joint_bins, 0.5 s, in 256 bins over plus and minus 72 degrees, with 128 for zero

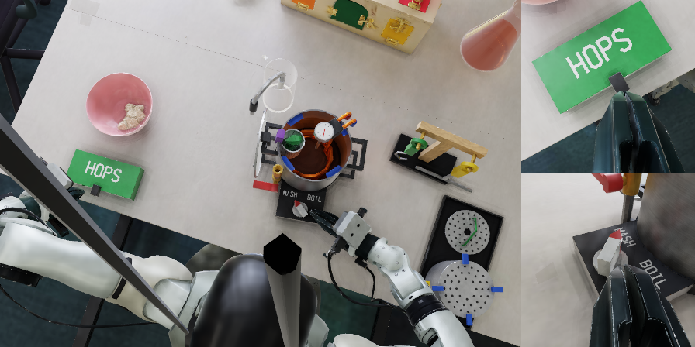R joints -33 -64 65 -7 43 -18 26, 219 -39 38, 21 92 -33, 97 -22 0, 0. L joints -23 124 -117 8 -100 -53 -53, 81 389 85, 53 -24 -82, -41 -91 0, 0. Camera 87 24 936, 18 7 -98, 38 -92 0

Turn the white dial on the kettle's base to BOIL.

131 128 130 121 124 130 120 0 128 128 128 128 128 128 128 0
